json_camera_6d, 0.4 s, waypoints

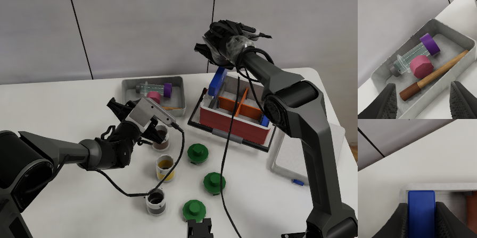R 135 -167 1061, 18 12 98, 92 34 -21, 20. L -88 -28 952, 24 -46 86, 79 60 10, 40. Camera 919, 0 -59 -81
{"right": {"position": [0.135, -0.167, 1.061], "rotation": [0.361, -0.931, 0.052, 0.915, 0.344, -0.210], "gripper": 0.020}, "left": {"position": [-0.088, -0.028, 0.952], "rotation": [0.562, -0.652, -0.508, 0.792, 0.602, 0.103], "gripper": 0.040}}

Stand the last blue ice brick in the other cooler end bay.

{"right": {"position": [0.132, -0.162, 1.061], "rotation": [0.355, -0.934, 0.035, 0.917, 0.341, -0.206], "gripper": 0.000}, "left": {"position": [-0.088, -0.028, 0.952], "rotation": [0.562, -0.653, -0.507, 0.792, 0.602, 0.103], "gripper": 0.041}}
